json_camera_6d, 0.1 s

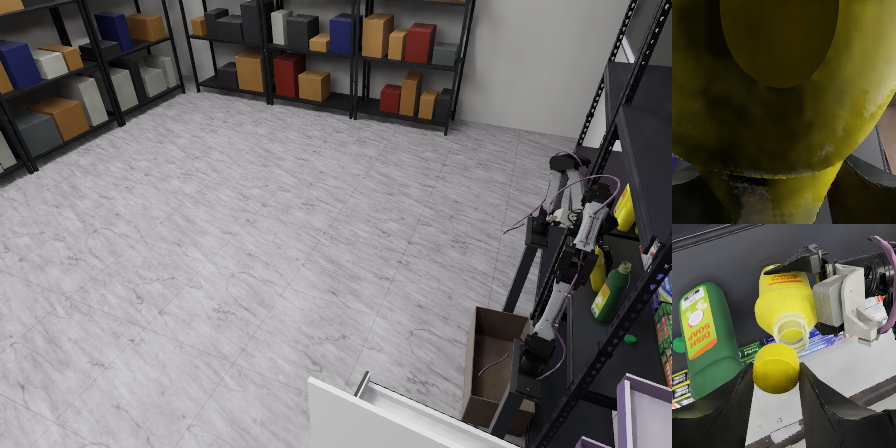R 916 63 1531, 22 53 82, 48 -79 39, 32. L 1022 198 1659, -27 81 -52, -82 9 56, 55. Camera 1267, 0 -79 -61
{"right": {"position": [0.916, 0.063, 1.531], "rotation": [-0.852, -0.307, 0.424, 0.477, -0.790, 0.386], "gripper": 0.032}, "left": {"position": [1.022, 0.198, 1.659], "rotation": [-0.502, -0.580, -0.642, -0.822, 0.088, 0.563], "gripper": 0.055}}

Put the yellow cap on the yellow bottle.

{"right": {"position": [0.922, 0.061, 1.538], "rotation": [-0.815, -0.369, 0.447, 0.540, -0.764, 0.353], "gripper": 0.000}, "left": {"position": [1.020, 0.197, 1.659], "rotation": [-0.504, -0.583, -0.637, -0.820, 0.093, 0.564], "gripper": 0.015}}
